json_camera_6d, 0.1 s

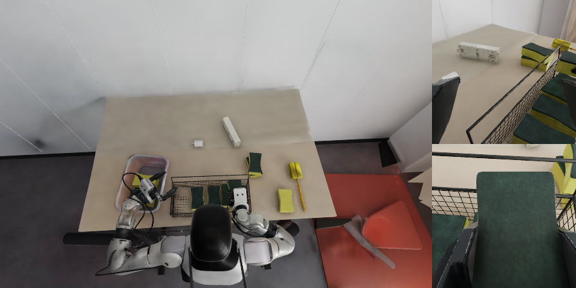R 88 210 1032, -11 -48 87, 99 -11 6, 50. L -190 151 952, 77 -51 37, 63 66 -40, 80. Camera 1110, -2 -50 -86
{"right": {"position": [0.088, 0.210, 1.032], "rotation": [-0.063, -0.869, -0.491, 0.992, -0.107, 0.063], "gripper": 0.050}, "left": {"position": [-0.190, 0.151, 0.952], "rotation": [0.041, -0.548, -0.836, 0.631, 0.663, -0.403], "gripper": 0.080}}

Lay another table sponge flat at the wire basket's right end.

{"right": {"position": [0.095, 0.213, 1.047], "rotation": [-0.042, -0.887, -0.461, 0.997, -0.065, 0.035], "gripper": 0.035}, "left": {"position": [-0.190, 0.151, 0.951], "rotation": [0.041, -0.548, -0.835, 0.631, 0.662, -0.404], "gripper": 0.080}}
